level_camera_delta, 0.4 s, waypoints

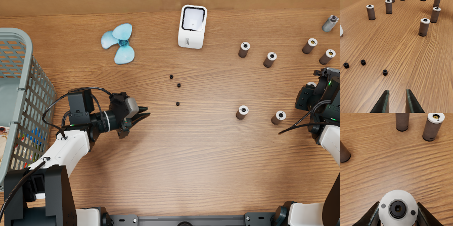R 395 810 357, 16 66 74, 97 2 -24, 30. L -99 776 277, 86 37 35, 38 -1 -92, 13. Camera 902, -3 94 33, 100 4 0

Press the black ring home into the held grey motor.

R512533500496508499488 L500500500500500500499
